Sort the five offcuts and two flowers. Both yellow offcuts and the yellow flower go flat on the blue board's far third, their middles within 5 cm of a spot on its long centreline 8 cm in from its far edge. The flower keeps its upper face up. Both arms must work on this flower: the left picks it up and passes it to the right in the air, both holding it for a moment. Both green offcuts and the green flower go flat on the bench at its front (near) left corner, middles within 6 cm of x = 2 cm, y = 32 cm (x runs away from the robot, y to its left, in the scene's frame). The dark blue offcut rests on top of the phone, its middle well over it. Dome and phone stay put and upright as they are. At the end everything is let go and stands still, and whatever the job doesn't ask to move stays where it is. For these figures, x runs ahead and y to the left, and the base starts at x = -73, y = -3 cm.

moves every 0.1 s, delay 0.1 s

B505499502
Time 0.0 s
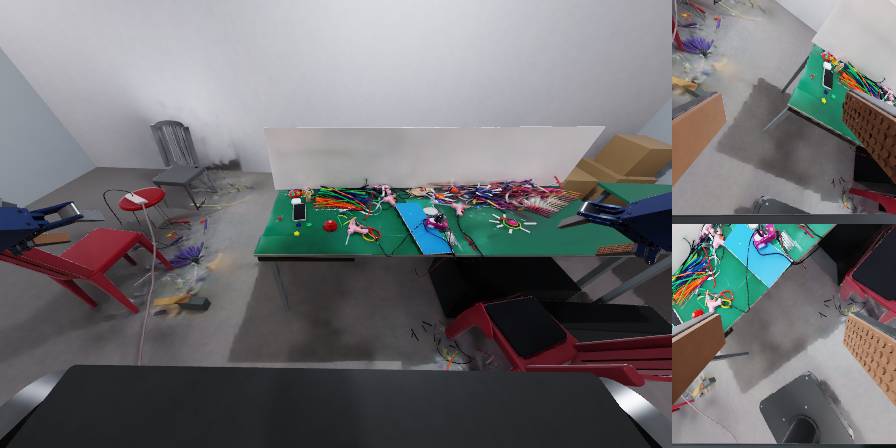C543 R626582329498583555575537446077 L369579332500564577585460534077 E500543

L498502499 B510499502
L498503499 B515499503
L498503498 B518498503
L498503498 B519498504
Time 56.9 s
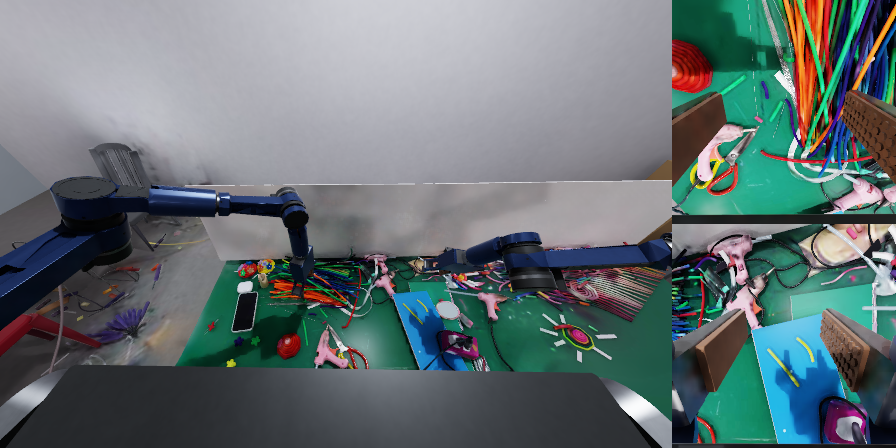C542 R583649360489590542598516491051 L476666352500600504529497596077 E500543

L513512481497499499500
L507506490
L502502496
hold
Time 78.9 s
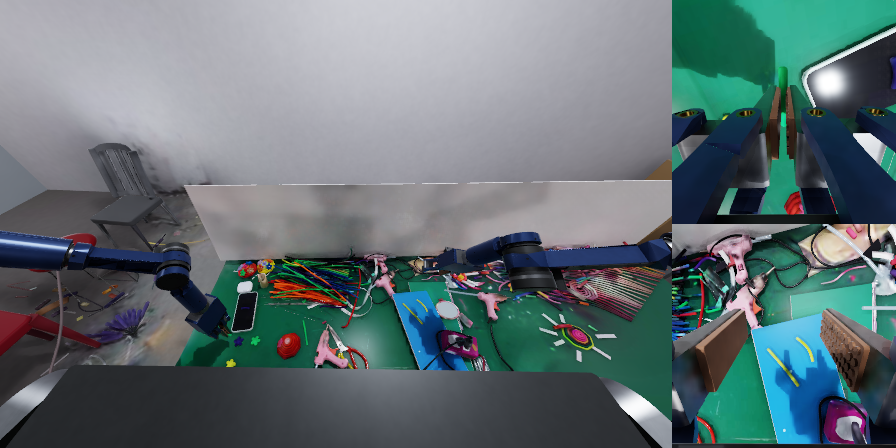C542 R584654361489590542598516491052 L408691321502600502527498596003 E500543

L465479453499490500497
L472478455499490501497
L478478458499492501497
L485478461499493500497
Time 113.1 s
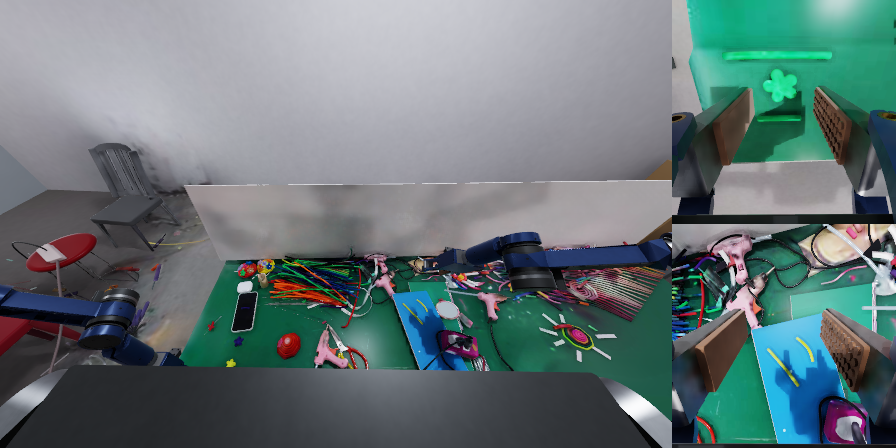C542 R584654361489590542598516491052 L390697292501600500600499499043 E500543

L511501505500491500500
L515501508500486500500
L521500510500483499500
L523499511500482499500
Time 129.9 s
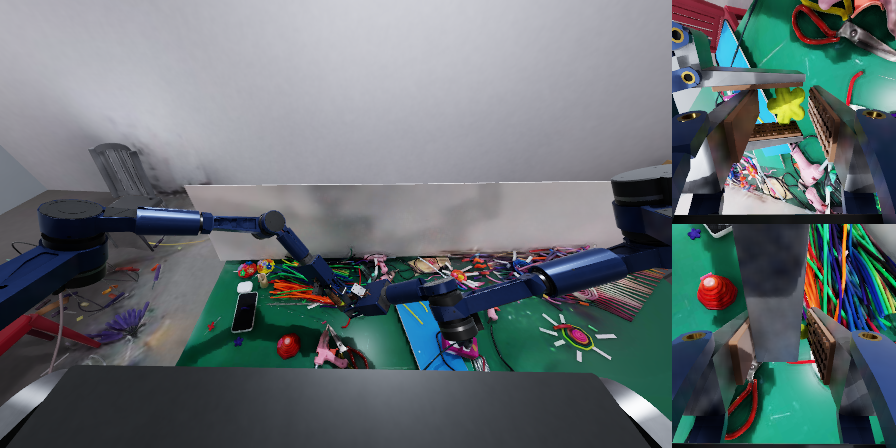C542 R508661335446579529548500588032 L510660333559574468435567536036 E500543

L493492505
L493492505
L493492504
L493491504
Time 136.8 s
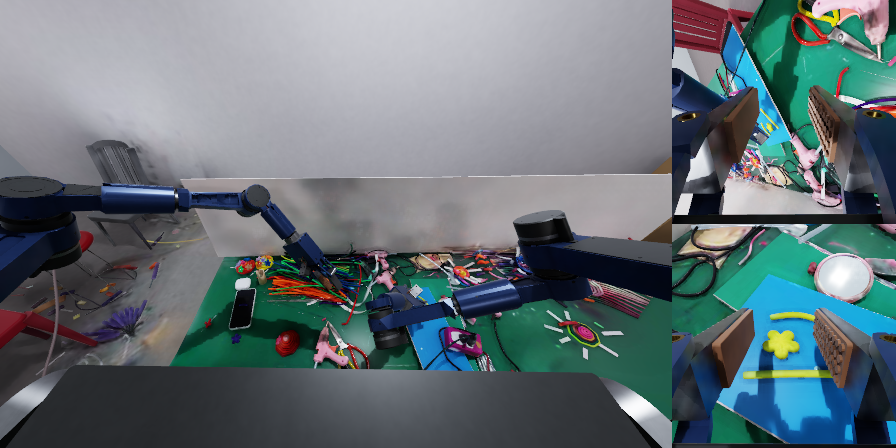C542 R575679347561567542558499418043 L498640333559574468435567535036 E500543

R496489498501500500507
R496489498501500500505
R496490498500500500507
R496489498500500500505
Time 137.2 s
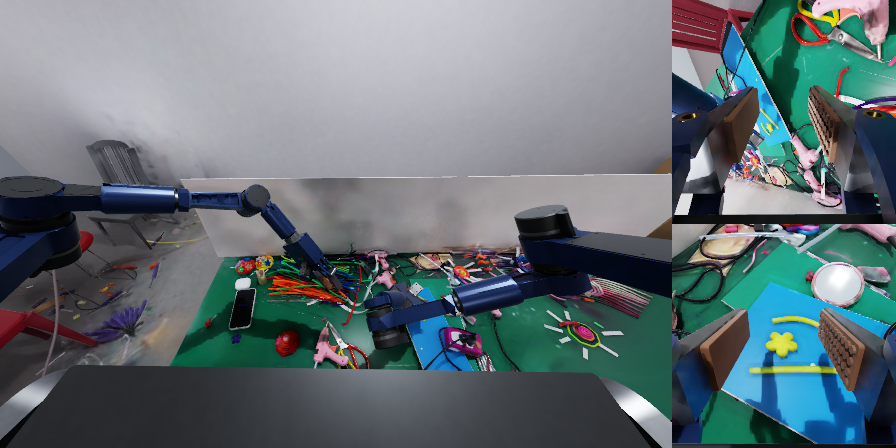C542 R573674346561567542558500418050 L498640333559574468435567535036 E500543

R496489498500500500507
R496489498500500500505
R497489498500500500506
R496489498
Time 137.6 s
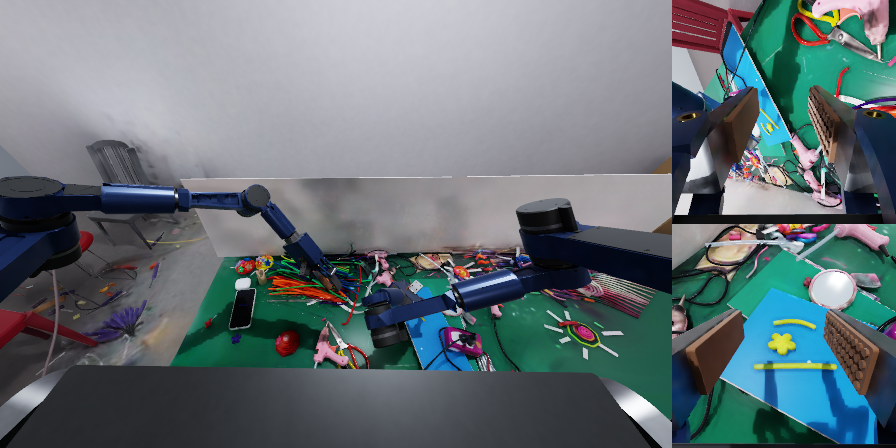C542 R572669345561567542558499418056 L498640333559574468435567535036 E500543

R498494499
hold
hold
hold
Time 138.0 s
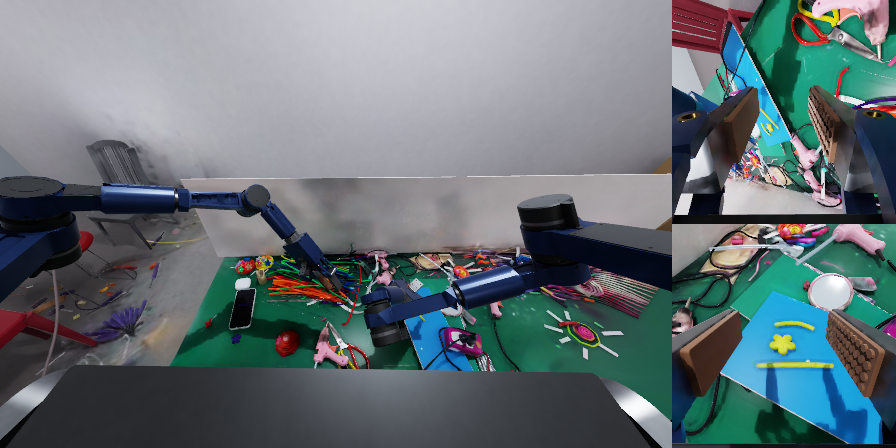C542 R571667344561567542558499418059 L498640333559574468435567535036 E500543

hold
hold
hold
hold
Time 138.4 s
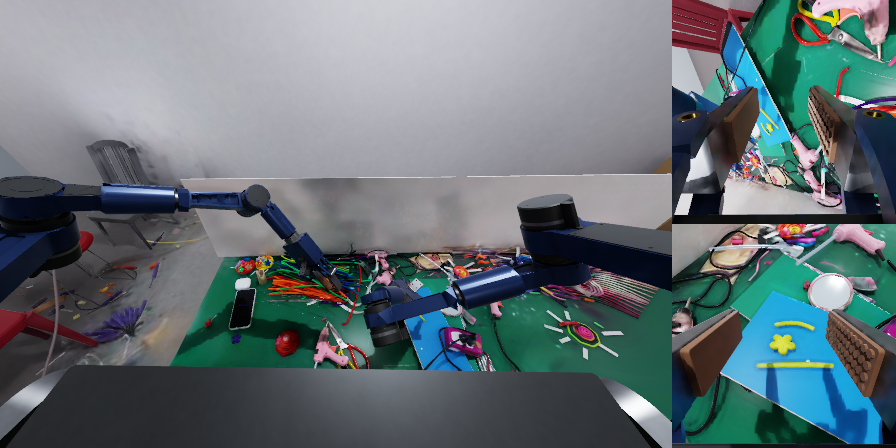C542 R571667344561567542558499418059 L498640333559574468435567535036 E500543

hold
hold
hold
hold
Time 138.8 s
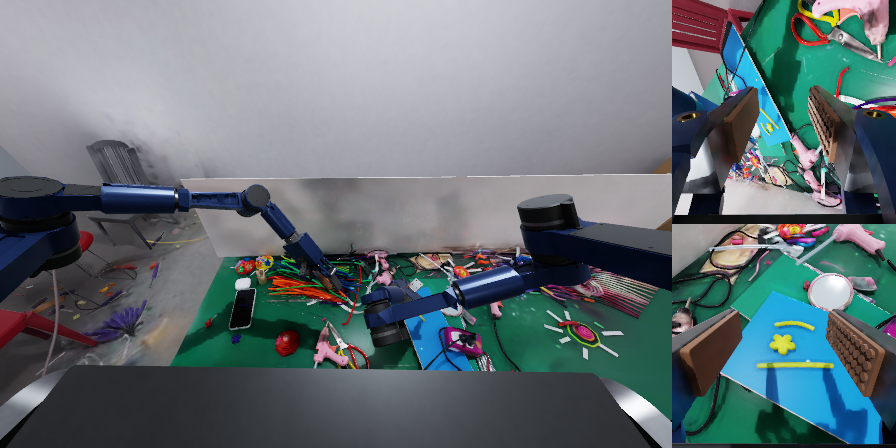C542 R571667344561567542558499418059 L498640333559574468435567535036 E500543

hold
hold
hold
hold
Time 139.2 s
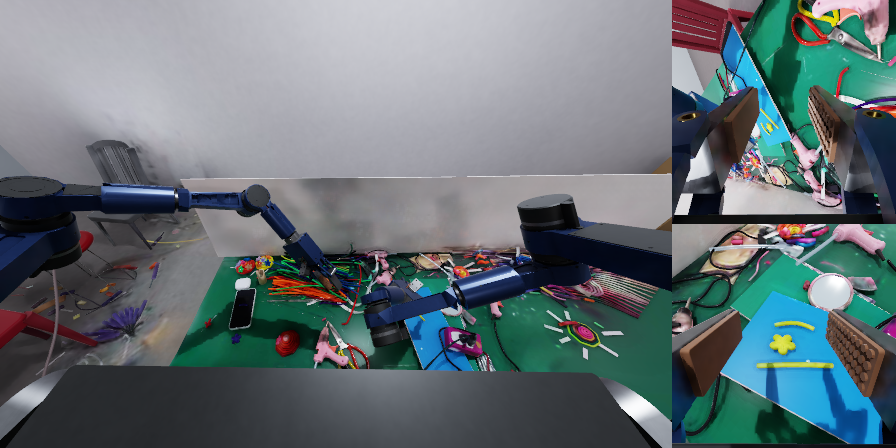C542 R571667344561567542558499418059 L498640333559574468435567535036 E500543

done
